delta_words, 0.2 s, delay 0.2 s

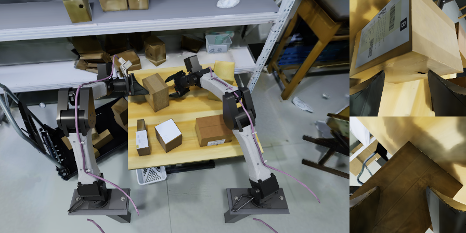R -44 784 683, -69 66 30, 38 68 -62, 62. L -148 748 637, 92 25 29, 38 -70 -61, 59. Camera 849, 0 84 55, 100 0 0

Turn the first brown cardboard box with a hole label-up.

R left 17 up 16 near 20 tipnear 1 ccw 3 tipleft 2 close 1 L right 22 up 9 away 8 tipaway 3 cw 2 tipleft 1 open 1
